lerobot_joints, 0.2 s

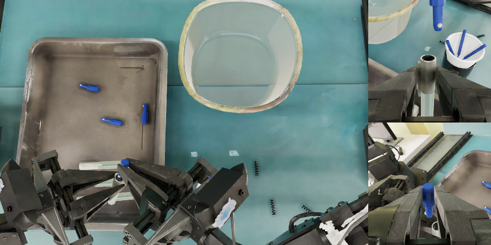R joints 29 20 5 -91 67 138, -73 75 260, 63 76 -16, 66 -63 -41, 11. L joints -44 -4 49 90 62 -137, -85 105 182, 41 -85 -34, -88 -47 11, 17. Camera -157 -4 812, 26 0 -97, 1 -100 0
{"right_j1.pos": 28.7, "right_j2.pos": 20.4, "right_j3.pos": 4.9, "right_j4.pos": -91.0, "right_j5.pos": 66.9, "right_j6.pos": 137.9, "right_grip.pos": 16, "left_j1.pos": -44.1, "left_j2.pos": -4.3, "left_j3.pos": 49.1, "left_j4.pos": 89.5, "left_j5.pos": 62.2, "left_j6.pos": -137.3, "left_grip.pos": 25}

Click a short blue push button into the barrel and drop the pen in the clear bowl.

{"right_j1.pos": 28.8, "right_j2.pos": 22.6, "right_j3.pos": 5.7, "right_j4.pos": -92.0, "right_j5.pos": 67.4, "right_j6.pos": 137.8, "right_grip.pos": 0, "left_j1.pos": -44.1, "left_j2.pos": -4.3, "left_j3.pos": 49.1, "left_j4.pos": 89.5, "left_j5.pos": 62.2, "left_j6.pos": -137.3, "left_grip.pos": 0}
